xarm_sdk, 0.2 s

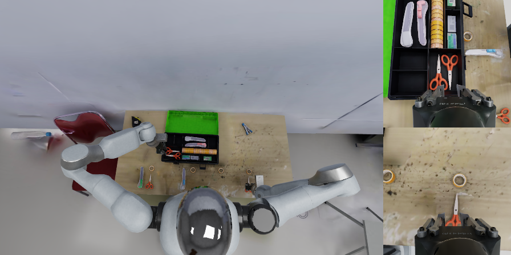R 172 -342 52, 27 -1 -96, 2 -100 1, 31. L 359 189 144, -10 -26 -96, -99 5 9, 27. Camera 34 32 1465, 35 0 -94, 1 -100 0
right.set_servo_cartesian([172.3, -341.9, 52.0, 179.2, -15.6, 1.4])
right.set_gripper_position(256)
left.set_servo_cartesian([358.8, 189.0, 143.8, 174.7, -15.1, -91.3])
left.set_gripper_position(227)

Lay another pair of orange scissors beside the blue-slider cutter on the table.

right.set_servo_cartesian([208.2, -291.6, 103.1, 178.2, -18.5, 16.1])
right.set_gripper_position(223)
left.set_servo_cartesian([357.2, 158.5, 135.7, 174.8, -15.1, -91.8])
